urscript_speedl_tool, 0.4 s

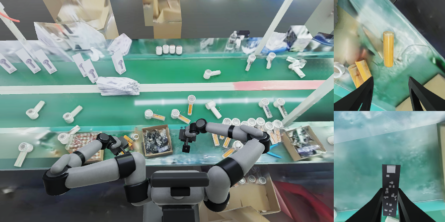R 131 1110 431, 0 100 0, -99 0 16, 19. L -273 1090 359, 0 100 -1, -72 -1 -69, 46. Camera 1196, 0 86 51, 100 -1 0

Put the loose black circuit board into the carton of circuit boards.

speedl(in_tool([-0.001, 0.039, -0.048, 0.00, 0.00, 0.00]), a=5) # right
rq_move(255) # right
speedl(in_tool([0.000, 0.000, 0.000, 0.00, 0.00, 0.00]), a=5) # left
rq_move(122) # left
